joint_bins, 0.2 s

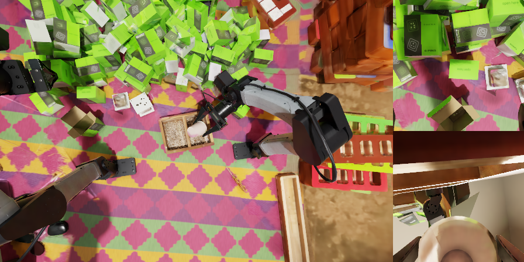R joints 29 91 43 -50 -69 90, 112 -70 103, -49 80 -35, -87 -47 15, 56. L joints 13 78 97 -85 5 11, 273 357 292, 43 0 -90, 1 -100 0, 98. Camera 52 -1 720, 8 -8 -99, -13 -99 7

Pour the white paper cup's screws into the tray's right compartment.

134 129 140 111 148 130 140 128 128 128 128 128 128 255
